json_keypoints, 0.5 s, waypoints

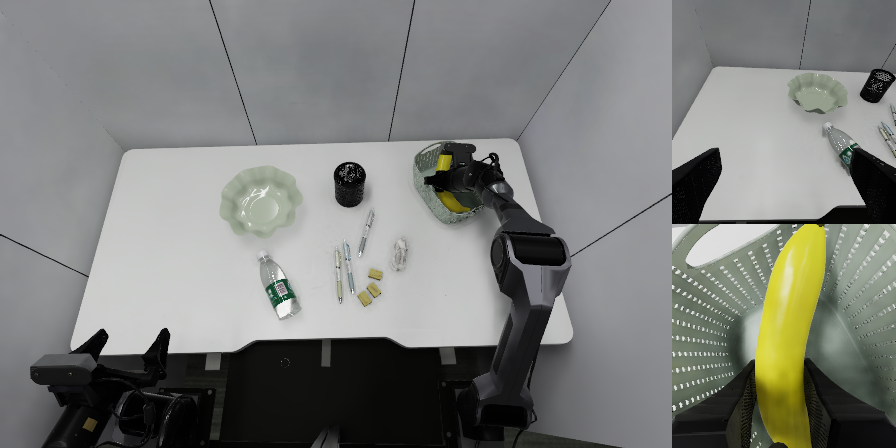R 540 -314 51, 48 12 -87, 3 -99 -12, 32. L 114 309 281, 88 -5 -47, -2 -100 7, 100. Camera 17 -36 899, 43 1 -90, -2 -100 -2
{"right": {"points": [481.4, -328.2, 154.9, 538.7, -288.5, 53.8, 540.4, -339.8, 47.8]}, "left": {"points": [8.7, 315.0, 337.6, 113.3, 249.2, 285.4, 115.6, 368.7, 276.9]}}

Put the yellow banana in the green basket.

{"right": {"points": [482.6, -327.7, 156.5, 540.5, -282.4, 56.3, 542.4, -345.9, 49.2]}, "left": {"points": [8.8, 315.0, 337.7, 113.3, 249.2, 285.5, 115.7, 368.7, 277.0]}}
